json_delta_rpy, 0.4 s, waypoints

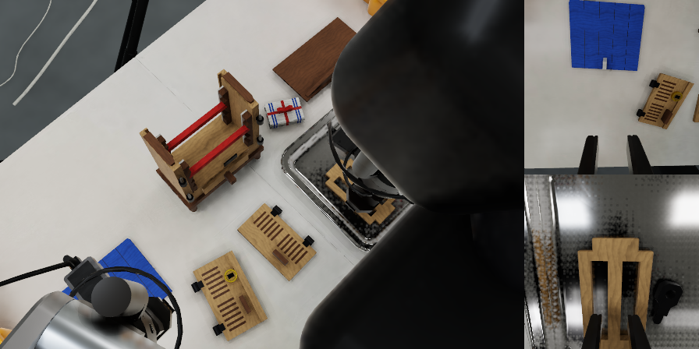R 169 -171 41, 9 -5 -99, -1 -100 5, 21. L 246 267 187, 29 -2 -96, 1 -100 2, 24. Camera 106 162 884, 24 -24 -94, -71 -71 0

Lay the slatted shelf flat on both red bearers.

{"right": {"position": {"x": 5.2, "y": 0.2, "z": -21.4}, "rotation": {"roll": -0.5, "pitch": 0.0, "yaw": -0.6}, "grip": 0.46}, "left": {"position": {"x": -0.2, "y": 0.1, "z": -0.1}}}
